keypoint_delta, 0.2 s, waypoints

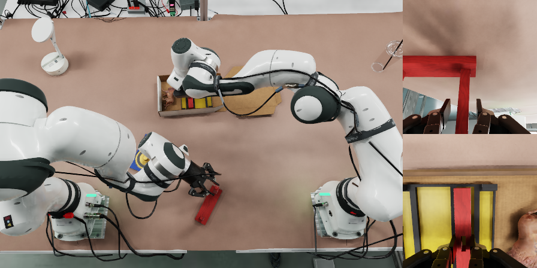R -69 1007 582, 2 100 3, -100 2 -9, 22. L 37 954 120, 66 66 -36, 47 0 88, 40. Camera 1037, -1 94 34, 100 1 0

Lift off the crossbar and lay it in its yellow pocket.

R499510500477500495521499500 L500500500498500496502500504
